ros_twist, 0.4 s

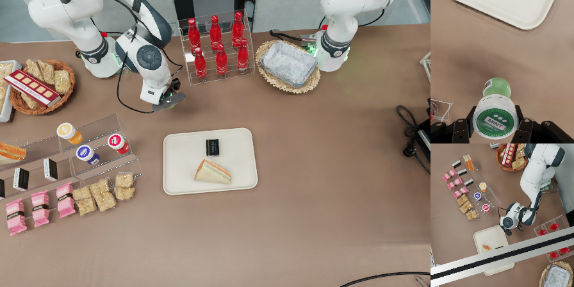R 255 319 134, -26 -9 -96, 41 -91 -2, 55. Camera 859 542 1054, -38 -3 -92, 4 100 -5

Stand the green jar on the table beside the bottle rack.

twist: {linear: {x: -0.004, y: 0.003, z: -0.063}, angular: {x: 0.00, y: 0.01, z: 0.01}}
gripper: {position: 0.015}
